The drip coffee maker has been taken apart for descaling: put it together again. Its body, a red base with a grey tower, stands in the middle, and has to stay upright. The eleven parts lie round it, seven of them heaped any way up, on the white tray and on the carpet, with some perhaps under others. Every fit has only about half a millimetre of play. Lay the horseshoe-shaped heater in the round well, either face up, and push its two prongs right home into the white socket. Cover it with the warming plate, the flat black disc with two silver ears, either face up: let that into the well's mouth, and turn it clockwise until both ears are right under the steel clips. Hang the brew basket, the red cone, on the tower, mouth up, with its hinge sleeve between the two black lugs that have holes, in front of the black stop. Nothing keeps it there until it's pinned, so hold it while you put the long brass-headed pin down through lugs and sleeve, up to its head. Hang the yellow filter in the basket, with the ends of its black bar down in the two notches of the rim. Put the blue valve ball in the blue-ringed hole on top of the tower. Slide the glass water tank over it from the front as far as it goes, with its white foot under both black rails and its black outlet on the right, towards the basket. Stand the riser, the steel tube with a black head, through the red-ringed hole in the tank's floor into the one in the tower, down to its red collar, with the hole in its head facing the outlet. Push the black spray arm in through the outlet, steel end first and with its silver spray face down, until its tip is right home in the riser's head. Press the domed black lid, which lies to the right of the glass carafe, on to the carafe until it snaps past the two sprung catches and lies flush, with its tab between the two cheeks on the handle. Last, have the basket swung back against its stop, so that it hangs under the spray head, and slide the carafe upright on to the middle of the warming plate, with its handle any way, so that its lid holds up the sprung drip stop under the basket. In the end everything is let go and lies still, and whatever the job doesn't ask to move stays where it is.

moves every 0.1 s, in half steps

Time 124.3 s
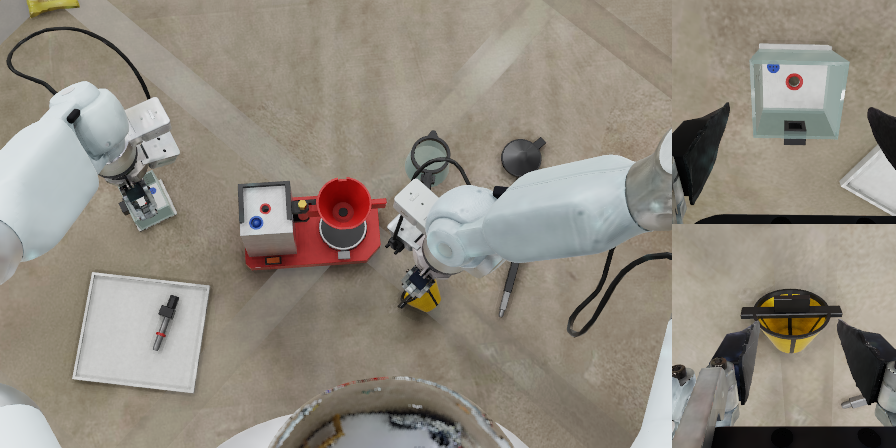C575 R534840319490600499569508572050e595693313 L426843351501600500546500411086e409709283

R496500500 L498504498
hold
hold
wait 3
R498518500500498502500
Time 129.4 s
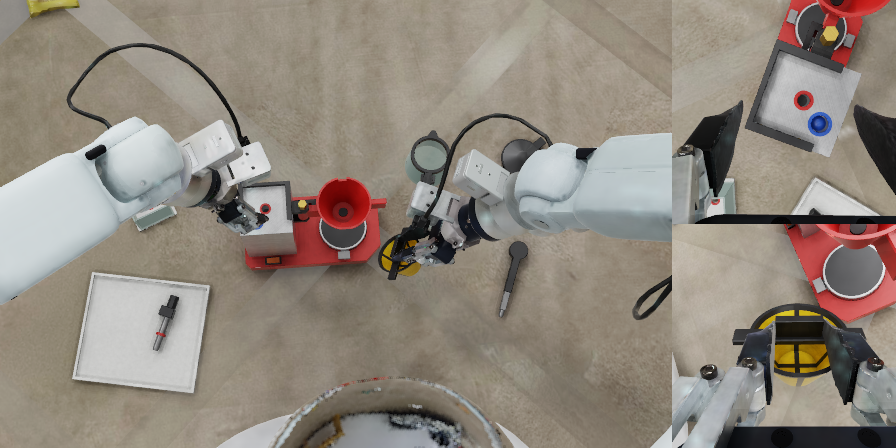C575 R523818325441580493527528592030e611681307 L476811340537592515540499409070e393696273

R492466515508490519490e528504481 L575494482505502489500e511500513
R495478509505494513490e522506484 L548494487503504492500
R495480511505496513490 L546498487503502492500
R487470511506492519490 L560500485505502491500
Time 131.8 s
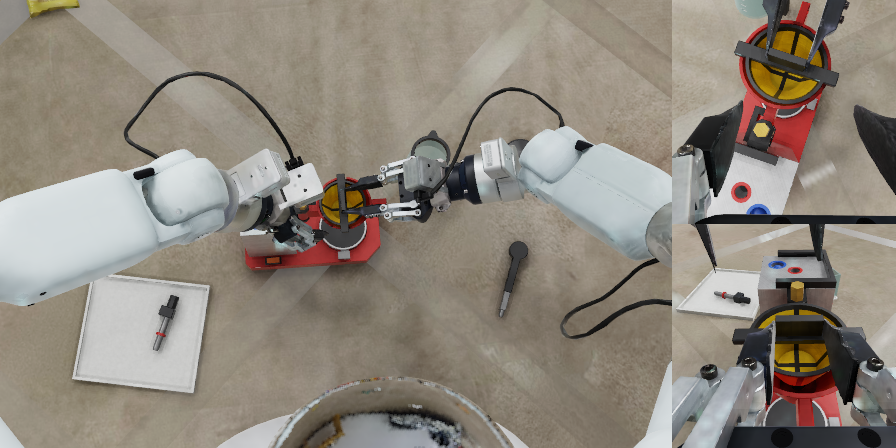C575 R503814341406533491491501600030e603720297 L496810336547586518538499407070e399692281

R502504504
hold
hold
hold
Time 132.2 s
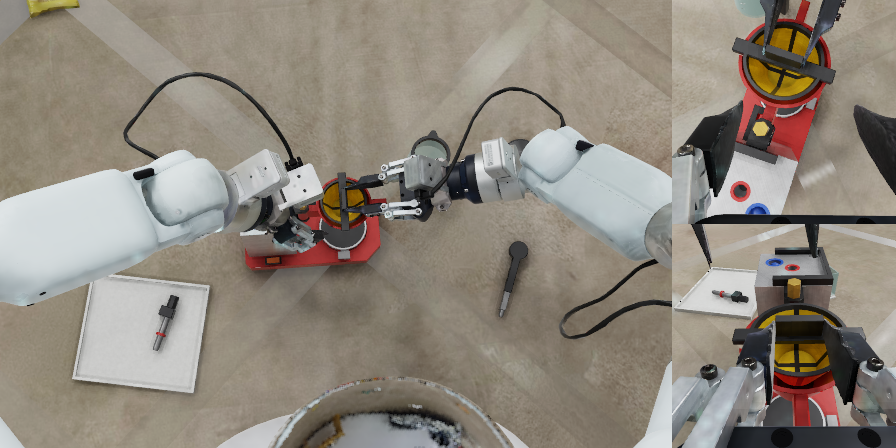C575 R504815342406533492492501600030e603721297 L496810336547586518538499407070e399691281

hold
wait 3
R500500498
R502502498498498498490
hold
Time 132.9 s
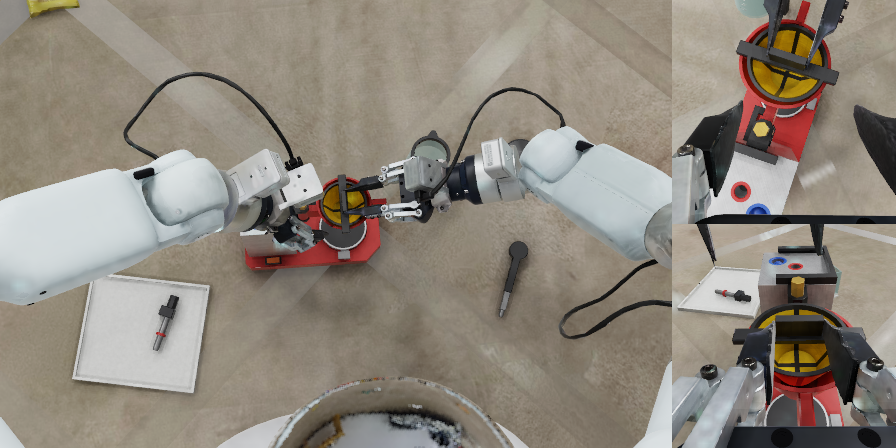C575 R504815341406533491491502600030e603721297 L496810336547586518538499407070e399691281

Re503506494
R500506502e501514490
R502512502
R502512500
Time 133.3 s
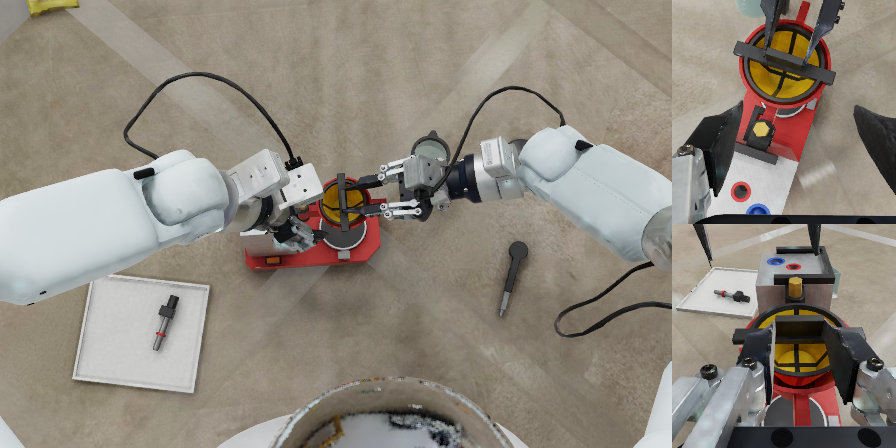C575 R504815342406532491491502600030e602722296 L496810336547586518538499407070e399691281

R502510498
R504510496
R504510496
R504510496
R504510496
R504508496
R504508496
R504508496
R504508496
R504508496
R504508496
R504508496
R504508496
R504500496
R504492496
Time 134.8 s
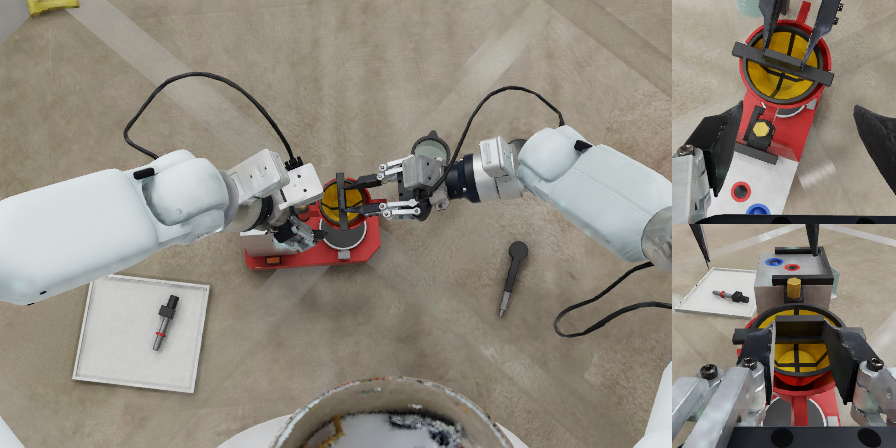C575 R503815342406533491491502600030e602723296 L496810336547586518538499407070e399691281

R504492496
R500494500e507504493
R498496502e505506493
R498494502
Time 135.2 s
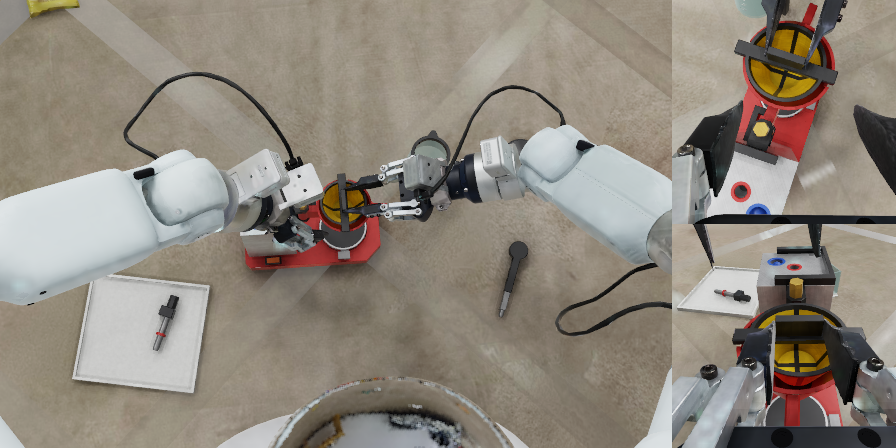C575 R504815341406533491491502600030e604722295 L496810336547586518538499407070e399691281

hold
hold
hold
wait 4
R502500496500508502490
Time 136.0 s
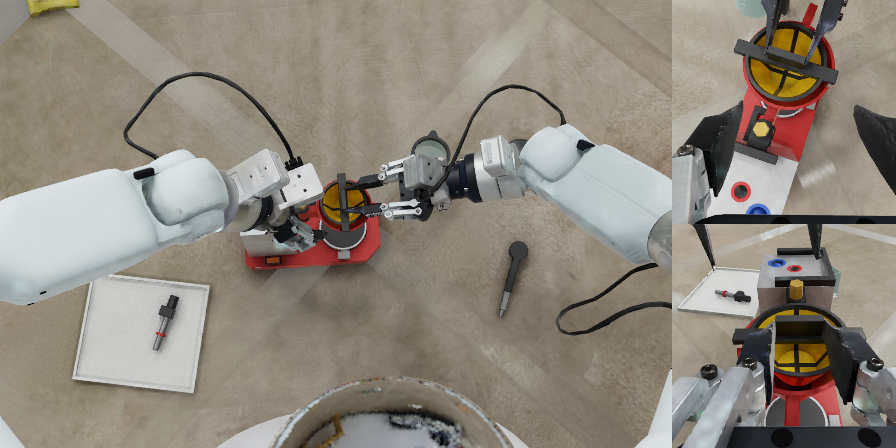C575 R504814342406533492492502600030e605722294 L496810336547586518538499407070e399691281

R503500492502514502490
R501502488500508502490
R495500489e507506489
R496504500
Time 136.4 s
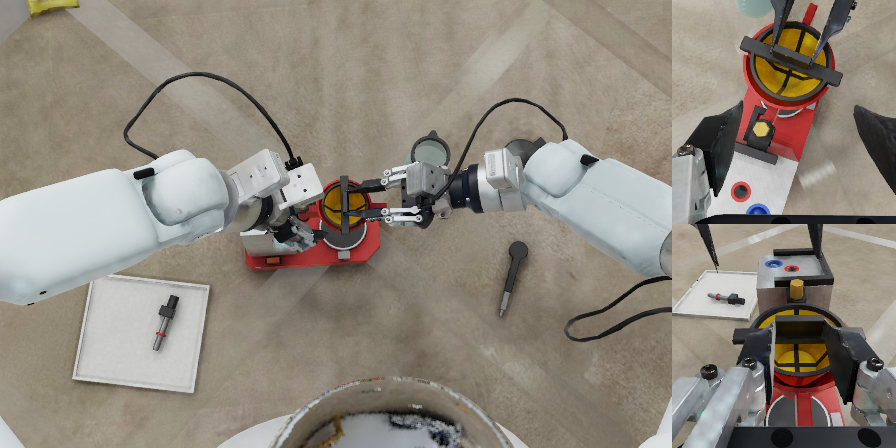C575 R504814340405532496497502600030e608723292 L496810336547586518538499407070e399691281

R498512500
R500516500
R498510500
R500504502e501510490
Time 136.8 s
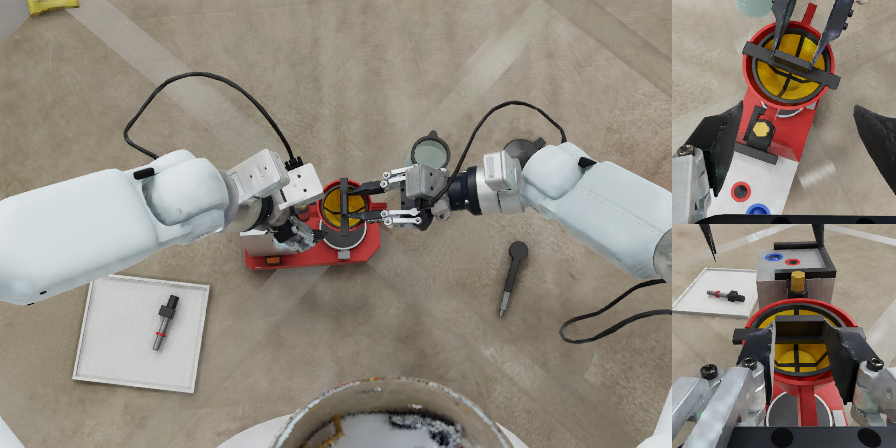C575 R504816340405532496497502600030e606724292 L496810336547586518538499407070e399691281

Re503508490
hold
hold
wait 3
R500500504500494500490
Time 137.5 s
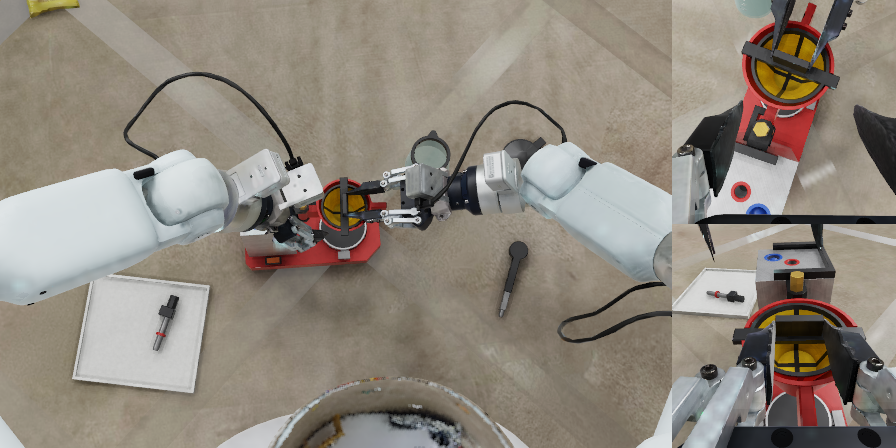C575 R504816340405532495496502600030e606725291 L496810336547586518538499407070e399691281

R499500506500490500490
R499502508502494498490
R500502504
hold
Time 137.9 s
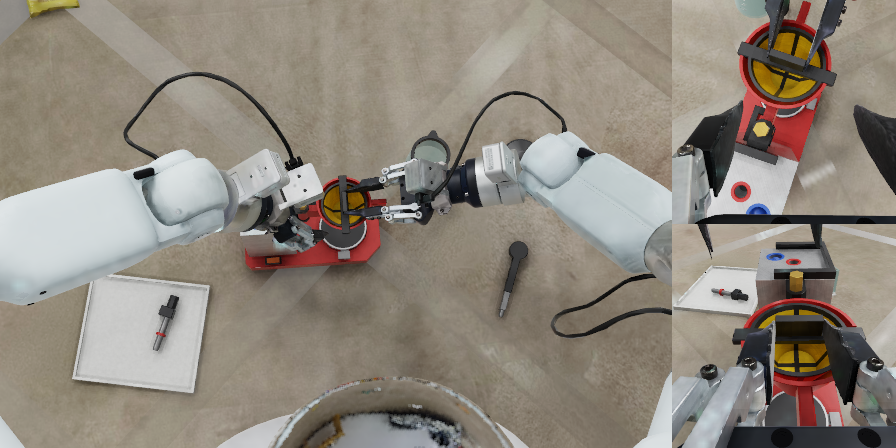C575 R504816341406532492492502600030e604726292 L496810336547586518538499407070e399691281

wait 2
R500500500500500500514
R500500500500500500512
R500500500500500500510
hold
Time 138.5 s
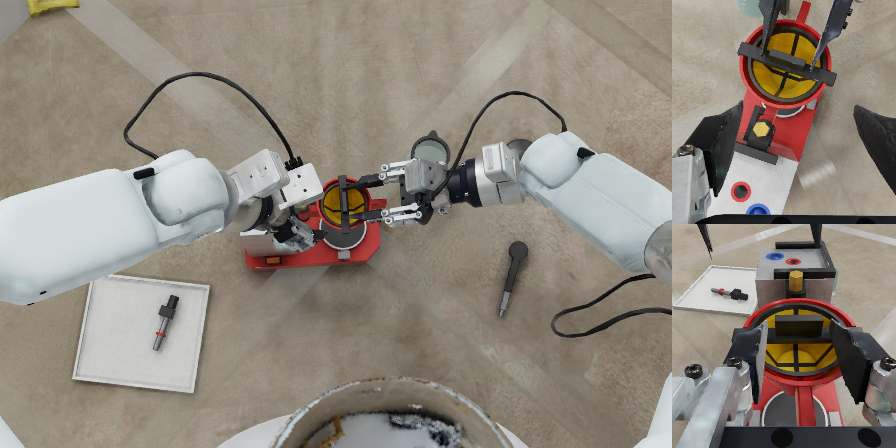C575 R504816341406532492492501600040e604726292 L496810336547586518538499407070e399691281

hold
hold
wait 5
R516494500 L471500507497498506516
R532488502 L440500513495498511516
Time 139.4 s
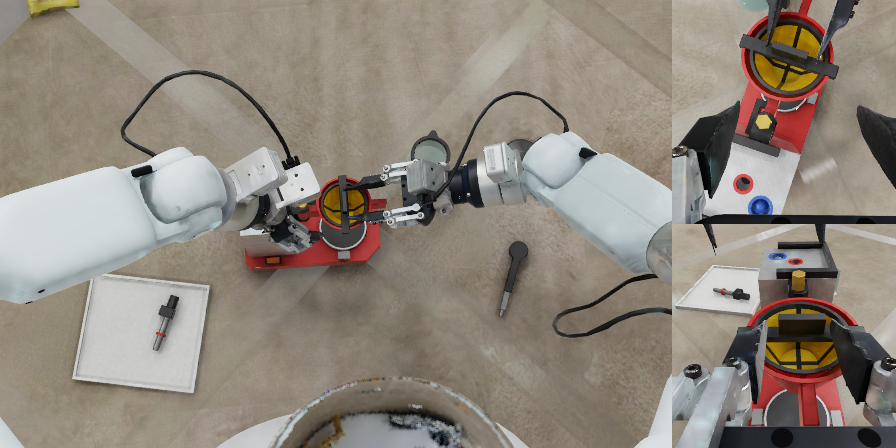C575 R506816341406532492492502600040e605725292 L493810336545588517538499407078e399690281

R544486505 L425500520494496513512
R530488505 L446500514497498508500
R529492509501500494540e520500484 L448502512497498508500
R539492515501498490540e528492485 L434504513495498511500
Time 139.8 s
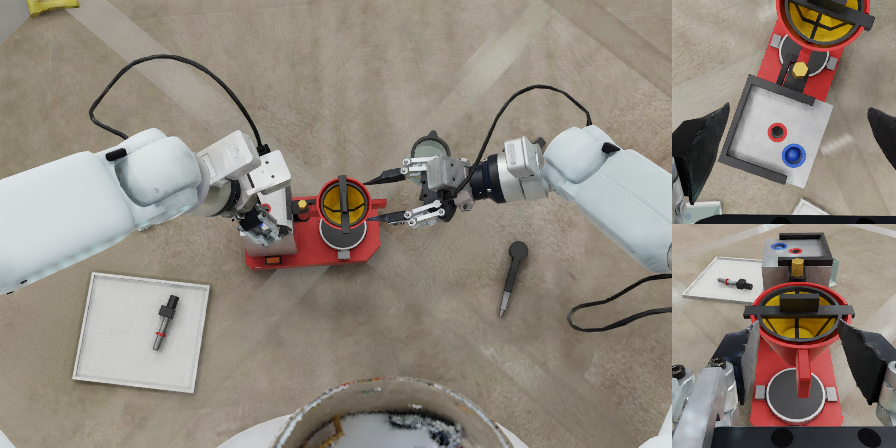C575 R512815341407535491491502600050e609724290 L482810338540591515539498408086e397687280

R548488524503502488536 L423504519495498511500e500470504
R535494514503500490517 L446502516497498508500e503474506
R531494514501500488507 L448510514497498510500
R537500514502498480500 L442518511495498511500
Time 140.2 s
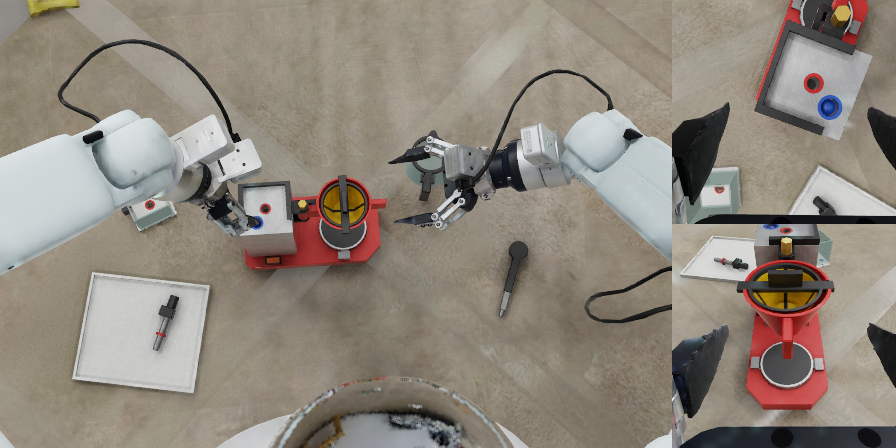C575 R521814345411545492492501600086e614719290 L469812341532594512540498409086e398682281

R545496525505500478500e527474497 L427522518494496513500
R528494517504500486500e517486494 L450514512495498509500
R528494517503500488500 L452520513497498510500
R542502521502498480500 L444530514495498511500
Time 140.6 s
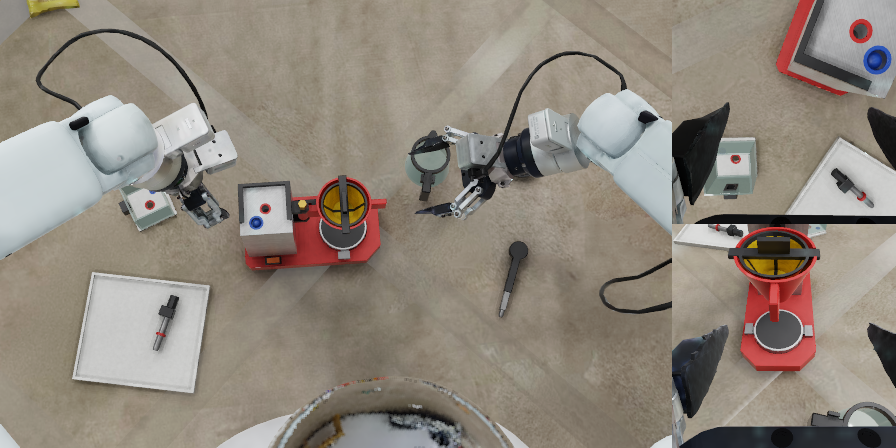C575 R529815349418557492491500600086e618715290 L458815344525596509542498409086e399682283

R553500530505500478500 L432536512494498513500e522500521
R534498520504500486500 L451526508497498510500e518494518
R530506516502500484500 L455528509497498510500
R538512517502498480500 L448538512495498509500
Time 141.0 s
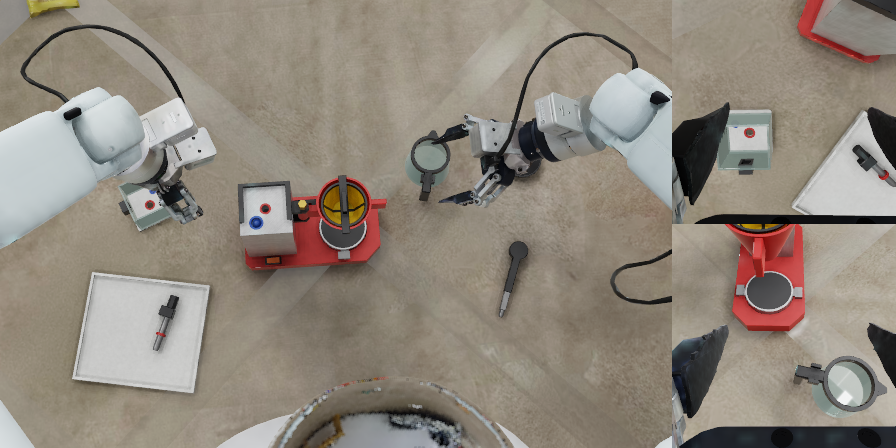C575 R537816353426567493490500600086e619710291 L447822347518598507543498410086e403682286

R544510523505498478500 L440546511493498511500
R532508518504500484500 L453534509495498509500
R530510516504500486500 L456532511497498510500
R538520517502498480500 L448542510497498512500
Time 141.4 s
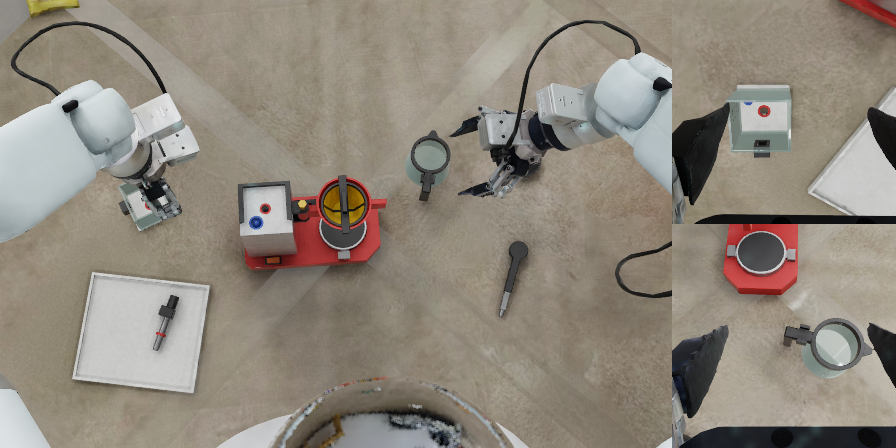C575 R545819356436577494489499599086e620707292 L438829349511599504544498410086e408687289

R544522523503498478500 L441550509494498513500
R528514517502500486500e494502503 L457534505495498509500
R532520516502500482500e494504503 L463538508497498508500
R542532519503498476500 L461552508497498508500
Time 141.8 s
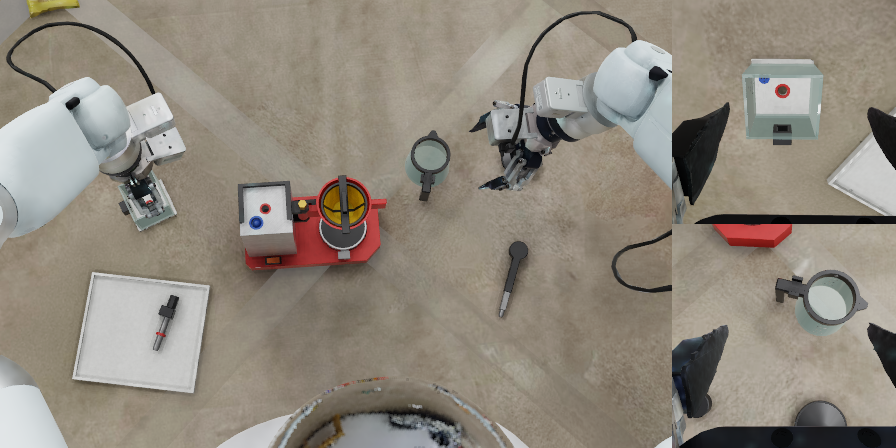C575 R553824360448585495488499599086e618707294 L430838351504600501545499411086e413693292

R536528520503498478500 L461554504497498510500
R540534523503498476500 L473528503499498506500
R547542526505498470500 L490506503
R536534520505500478500
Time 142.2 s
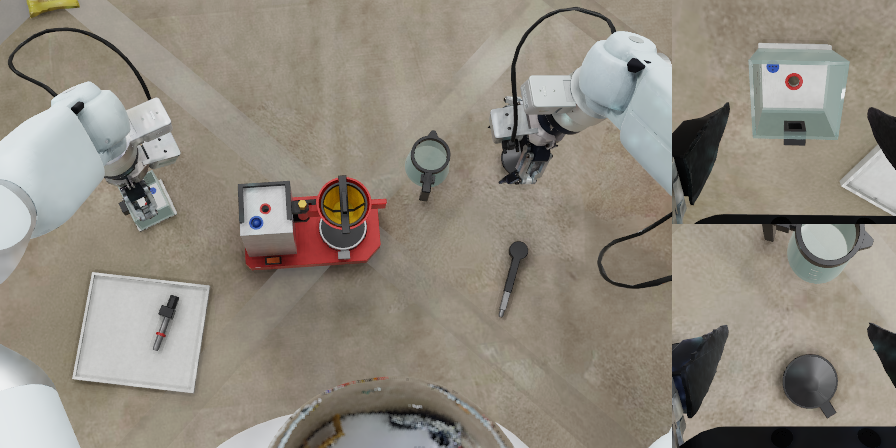C575 R561831364465594496486499599086e613707298 L426843351501600500546500411086e416699292

R534534518502498480500
R548544524503498472500 Le507496507
R538538520503498476500 Le509496507
R536536520503498476500
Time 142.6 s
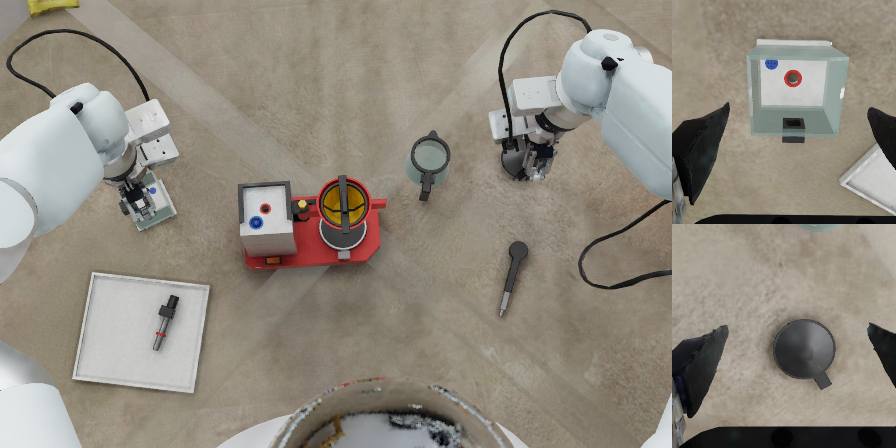C575 R569839368481598498484499599086e606709301 L425843351501600500546499411086e417698293

R542538521503500474500
R532534518503498478500
R519520508501500488500
R515518506501500494500
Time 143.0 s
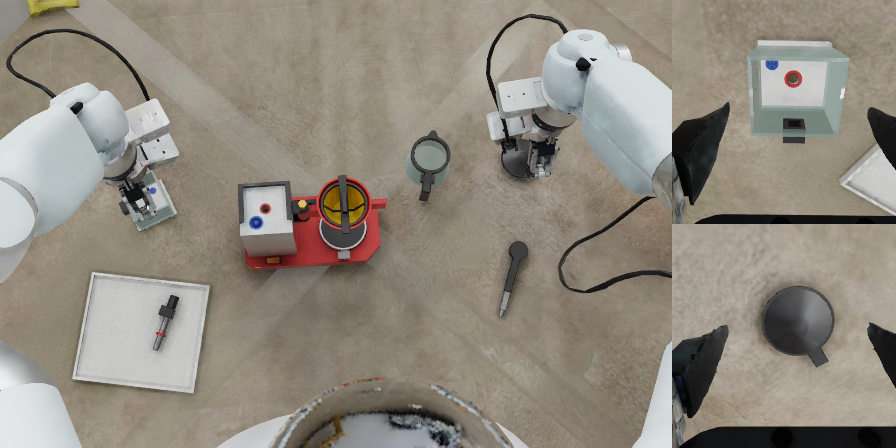C575 R574844371493600499483500599086e600712304 L425843351501600500546499411086e417698293

R515522506501500494500
R512524503501500494500
R508520503501500494500
R510516503
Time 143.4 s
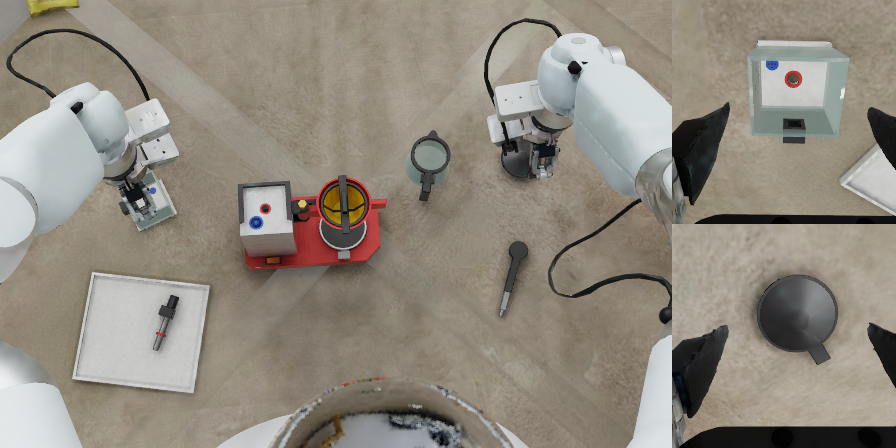C575 R576848372497600499483501599086e595715304 L425843351501600500546499411086e417698293

R508516503
R510516503500500496500
R508516503
R504512502
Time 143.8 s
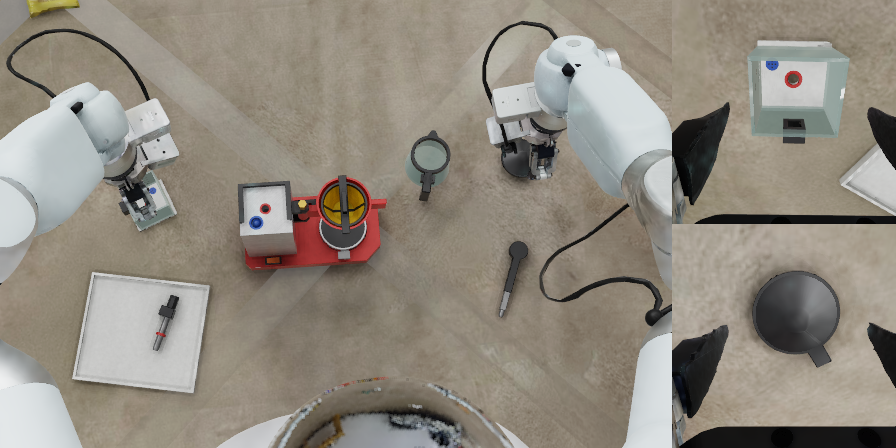C575 R577851372499600499483501599086e592717305 L425843351501600500546499411086e417698293

R506506501
R504502500 Le507496505
Le507496505
hold
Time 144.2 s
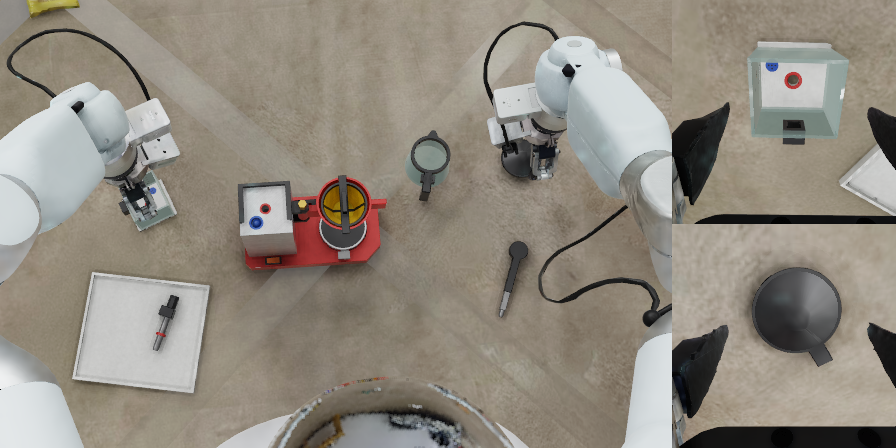C575 R578852372499600499483501599086e591718304 L426843351501600500546500411086e418697294

hold
hold
hold
hold
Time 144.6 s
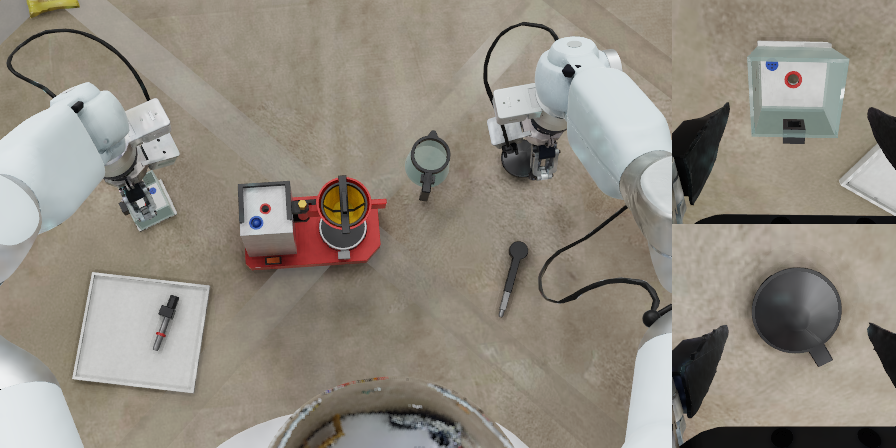C575 R578852372499600499483501599086e591718304 L426843351501600500546499411086e418697294

hold
hold
hold
L502512502
L500520500
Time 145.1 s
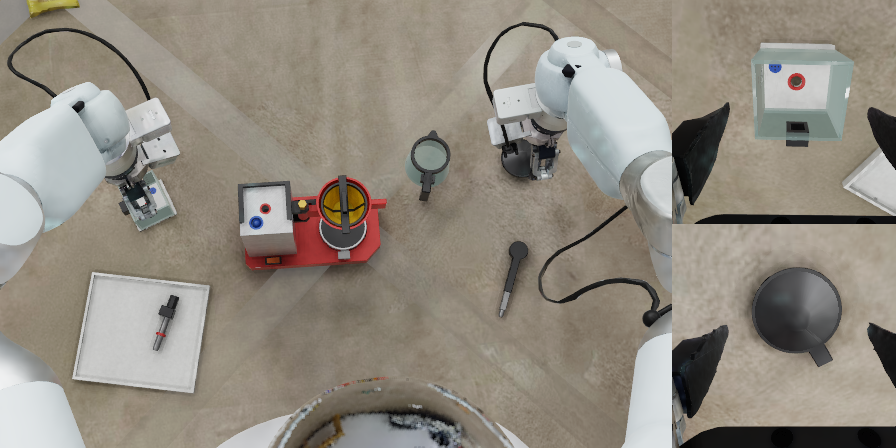C575 R578852372499600499483501599086e591718304 L426843352501600500546500411086e418698294

L498524496
L498514498
L500512500
L500514498
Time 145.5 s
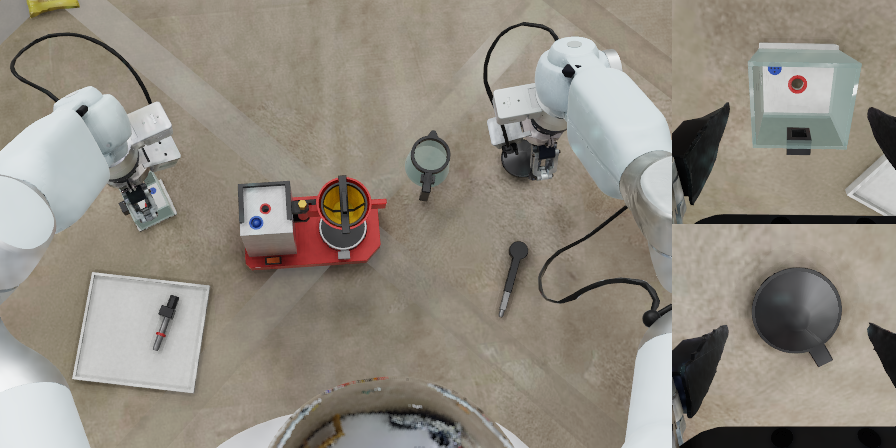C575 R578852372499600499483501599086e591718304 L425847351501600500546500411086e420701294

L502518496
L502514498
L500510498
L500508498
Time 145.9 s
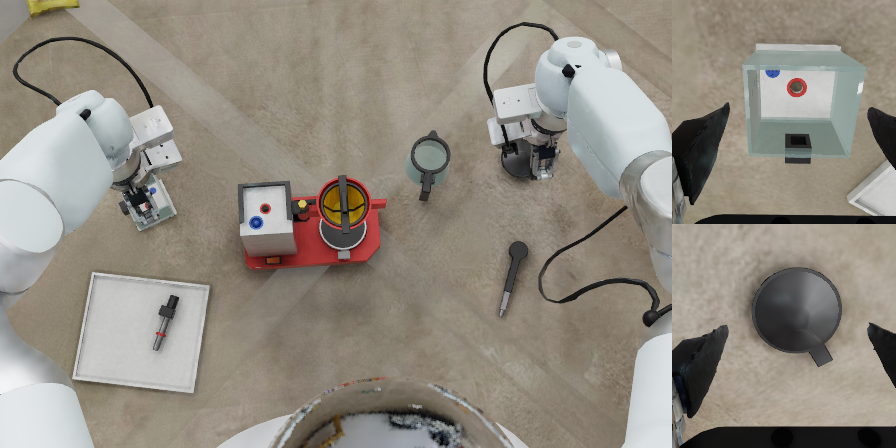C575 R578852372499600499483501599086e591718304 L425849351501600500546500411086e421704294

L502506498
L502504498
hold
hold
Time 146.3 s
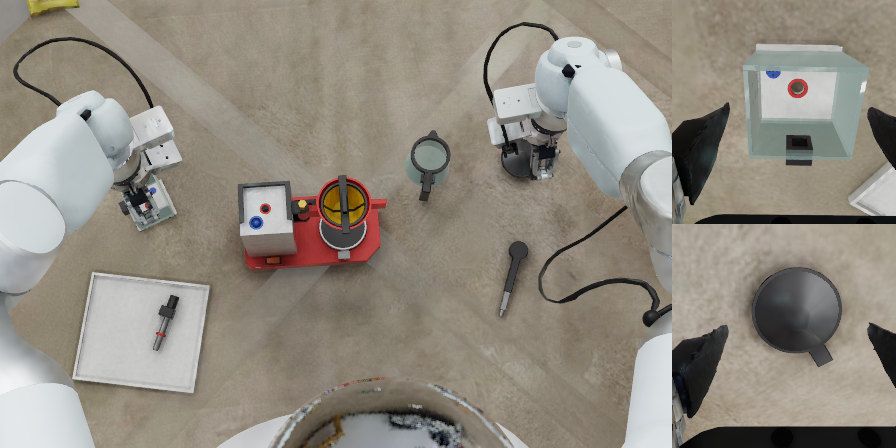C575 R578852372499600499483501599086e591718304 L425850351501600500546500411086e422704294

L502502496
L502502496
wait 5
L500500500498500500460
L500500500498500500460
L498500504502500500460
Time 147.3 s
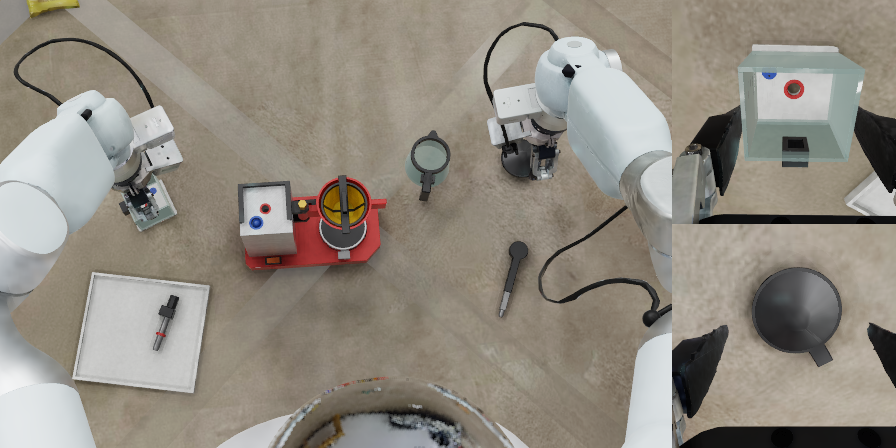C575 R578852372499600499483501599086e591718304 L426850351501600499546499411066e422705294

L498500502500500500460
L500500502500500500460
L500500502500500500460
hold
